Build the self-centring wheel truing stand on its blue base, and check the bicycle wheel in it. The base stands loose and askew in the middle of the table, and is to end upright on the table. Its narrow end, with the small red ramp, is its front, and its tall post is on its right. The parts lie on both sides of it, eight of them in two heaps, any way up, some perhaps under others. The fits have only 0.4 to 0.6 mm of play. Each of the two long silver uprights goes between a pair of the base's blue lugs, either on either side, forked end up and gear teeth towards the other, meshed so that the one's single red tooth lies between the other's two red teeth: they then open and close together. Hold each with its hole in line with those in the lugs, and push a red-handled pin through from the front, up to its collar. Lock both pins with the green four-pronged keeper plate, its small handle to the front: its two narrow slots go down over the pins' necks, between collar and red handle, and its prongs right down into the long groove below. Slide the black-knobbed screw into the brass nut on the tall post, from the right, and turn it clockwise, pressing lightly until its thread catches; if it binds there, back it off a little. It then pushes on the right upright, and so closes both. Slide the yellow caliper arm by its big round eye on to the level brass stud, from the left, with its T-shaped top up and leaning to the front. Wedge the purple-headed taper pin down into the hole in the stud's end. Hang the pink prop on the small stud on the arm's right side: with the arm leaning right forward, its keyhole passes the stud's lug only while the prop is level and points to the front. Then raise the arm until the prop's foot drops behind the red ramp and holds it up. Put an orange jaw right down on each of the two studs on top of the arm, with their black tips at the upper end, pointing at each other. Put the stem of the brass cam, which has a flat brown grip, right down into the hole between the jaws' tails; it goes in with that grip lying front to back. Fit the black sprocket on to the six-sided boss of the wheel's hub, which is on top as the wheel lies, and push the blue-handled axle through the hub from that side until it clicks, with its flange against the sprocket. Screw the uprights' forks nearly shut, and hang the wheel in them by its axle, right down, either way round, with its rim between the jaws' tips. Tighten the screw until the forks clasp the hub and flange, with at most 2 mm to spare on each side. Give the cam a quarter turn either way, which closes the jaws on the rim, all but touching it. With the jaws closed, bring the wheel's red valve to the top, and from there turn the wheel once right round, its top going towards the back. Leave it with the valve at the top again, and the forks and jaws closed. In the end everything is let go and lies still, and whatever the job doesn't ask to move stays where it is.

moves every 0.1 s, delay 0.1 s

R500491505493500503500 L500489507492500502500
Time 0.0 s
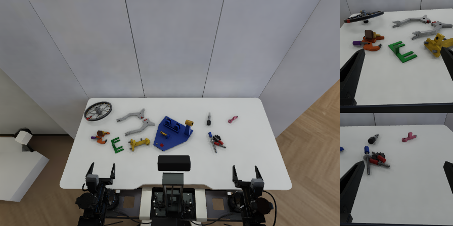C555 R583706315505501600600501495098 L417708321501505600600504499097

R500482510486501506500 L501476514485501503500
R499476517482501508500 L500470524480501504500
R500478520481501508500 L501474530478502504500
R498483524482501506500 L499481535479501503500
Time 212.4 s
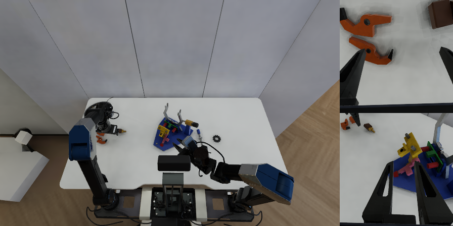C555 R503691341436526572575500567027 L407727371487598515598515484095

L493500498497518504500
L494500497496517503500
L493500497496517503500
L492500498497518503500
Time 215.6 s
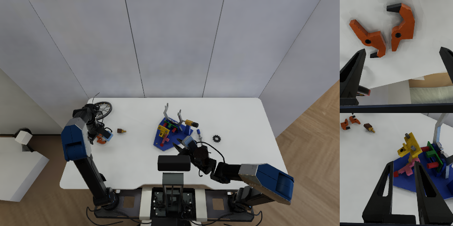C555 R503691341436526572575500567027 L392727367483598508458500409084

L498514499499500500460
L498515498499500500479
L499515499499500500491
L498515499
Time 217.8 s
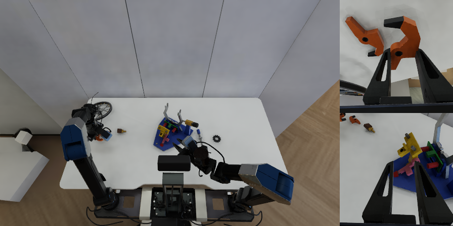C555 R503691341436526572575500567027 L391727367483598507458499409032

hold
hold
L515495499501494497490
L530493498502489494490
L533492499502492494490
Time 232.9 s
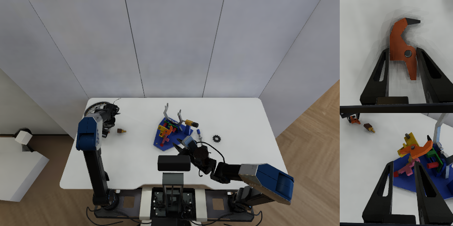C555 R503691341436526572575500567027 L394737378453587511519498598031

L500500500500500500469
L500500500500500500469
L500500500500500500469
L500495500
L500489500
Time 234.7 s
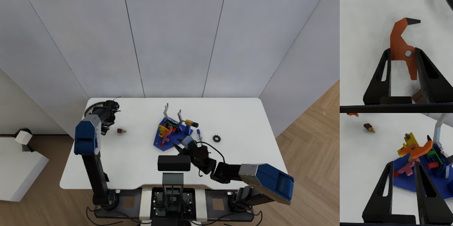C555 R503691341436526572575500567027 L401725378453586521534495594031

L533487495509519503490
L532487495508519503490
L533487494508519503490
L533487495508519503490
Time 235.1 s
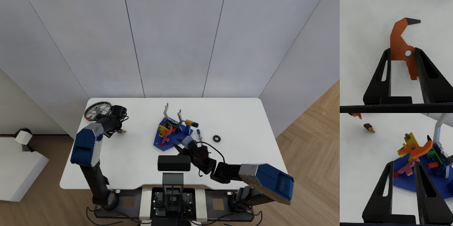C555 R503691341436526572575500567027 L412721376457581541557488582031

L533488495508519503490
L533488495508519503490
L533488495508519503490
L533489494508519503490
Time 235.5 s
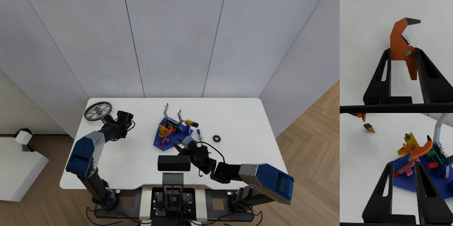C555 R503691341436526572575500567027 L423718375465575556574485566031

L533489494508519502490
L533489494507519502490
L534489494507519502490
L534489494507519502490
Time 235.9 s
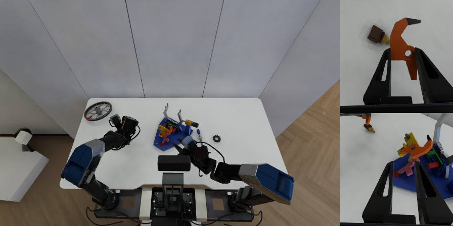C555 R503691341436526572575500567027 L436714373480567571590484541031

L534490494507519502490
L534490494507519502490
L534490493507519502490
L533490493507519502490
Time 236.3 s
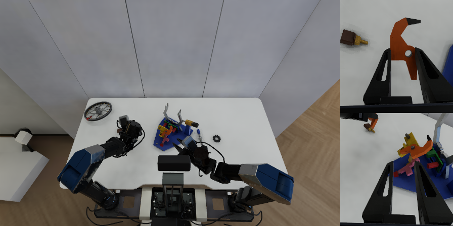C555 R503691341436526572575500567027 L448710372496560580598485516031

L533490493507520502490
L533490494507519502490
L533491494507519502490
L534493494507519503490
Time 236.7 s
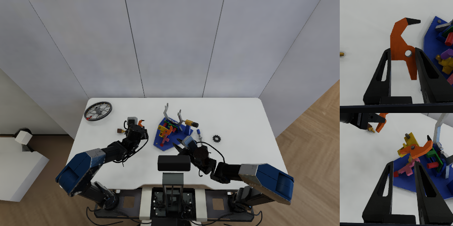C555 R503691341436526572575500567027 L460707370516552584599489489031

L532493493506519503490
L530493493505517502490
L520495495504511501490
L518497497503509501490
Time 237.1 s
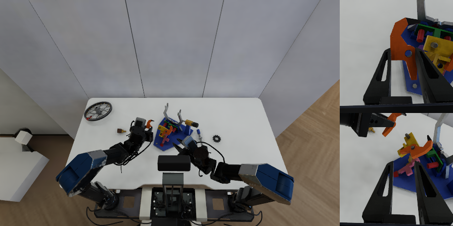C555 R503691341436526572575500567027 L469703369531547583595493469031

L517498497503510501490
L517498497503509501490
L513498498502507501490
L510500497501505501490
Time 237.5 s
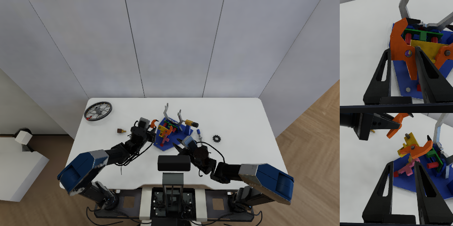C555 R503691341436526572575500567027 L475702368540544581591496458031

L508502499501504501490
L509503500501504500490
L510505501501504500490
L509505501501504501490
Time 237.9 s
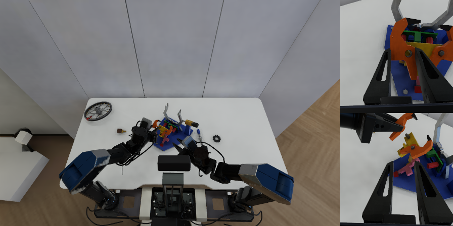C555 R503691341436526572575500567027 L477702368542542580589497455031

L508505500500503501490
L505503499
L504502498
L503500498
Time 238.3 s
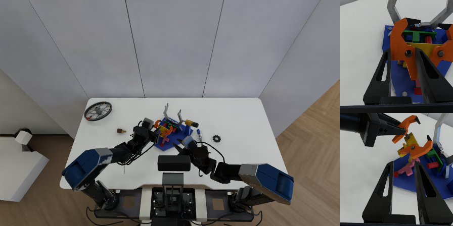C555 R503691341436526572575500567027 L479704369543543579588498453031

L503500498
L503500498
L503500498
L502500499
hold
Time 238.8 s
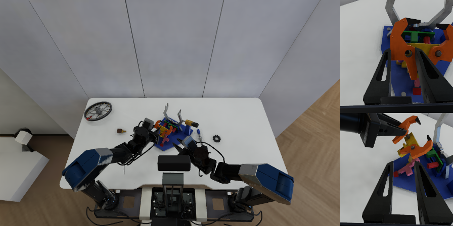C555 R503691341436526572575500567027 L479704368544543579588498452031

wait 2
L500501500
L500503501
L500504502
L500505503
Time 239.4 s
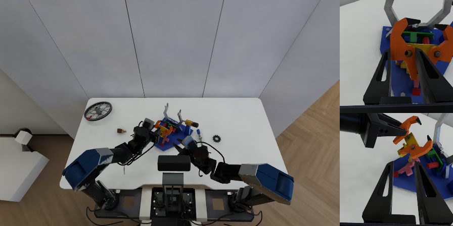C555 R503691341436526572575500567027 L480704368545542579587498452031

L500504503
L499504503
L500505504
L500507505
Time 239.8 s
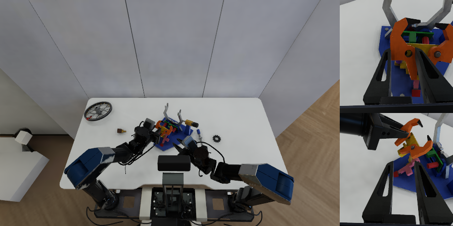C555 R503691341436526572575500567027 L481705369545542579587497451031

L499507504
L499509503
L499510504
L498511503
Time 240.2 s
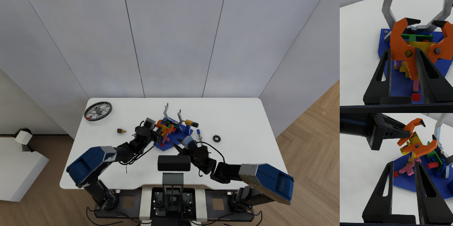C555 R503691341436526572575500567027 L482705370546540579587497451031

L500500500500500500490
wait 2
L498502500
L497496498
L496491496500500500490
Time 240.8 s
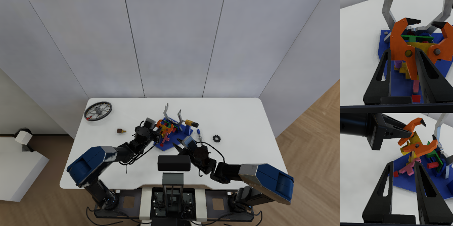C555 R503691341436526572575500567027 L481705370546541579587497451031

L498491497
L499493499
L500495500
L500496501
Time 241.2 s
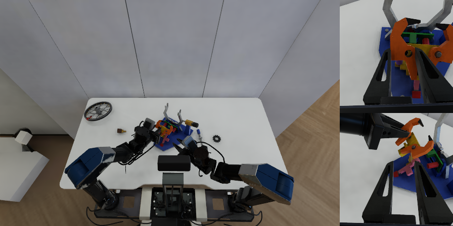C555 R503691341436526572575500567027 L481705369545542579587497451031

L500496501
L500496500
L500497500
L500498500
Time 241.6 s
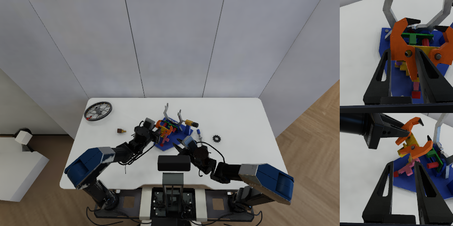C555 R503691341436526572575500567027 L481704369545541579587497451031

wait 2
L498501500499500500490
L496502499498500500490
L497505500
L498506502
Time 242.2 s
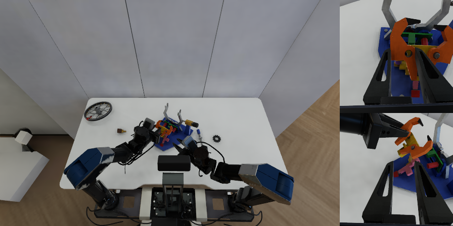C555 R503691341436526572575500567027 L481704369546542578587497451031

L500507502
L500508502
L500508503
L500509503
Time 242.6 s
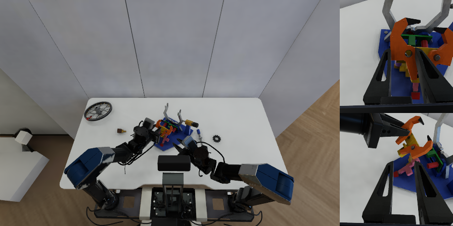C555 R503691341436526572575500567027 L481704370547540579587496451031

L500510504
L501512504498500502490
L500512502497500502490
L499510501498500502490
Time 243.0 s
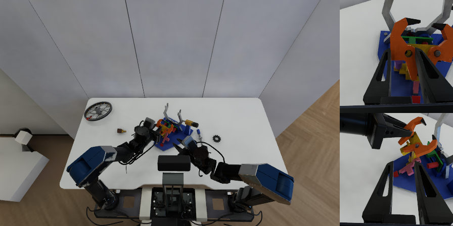C555 R503691341436526572575500567027 L482705371547539579587496451031

L500500500500500500490
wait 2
L499503500
L498498498
L498492496
L498494496
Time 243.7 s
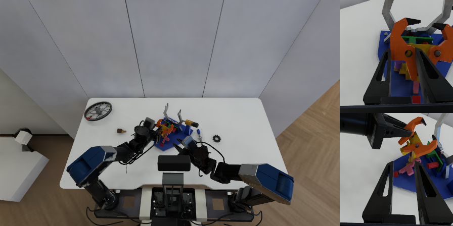C555 R503691341436526572575500567027 L481705370546541579587496451031

L499495498
L500497499
hold
hold
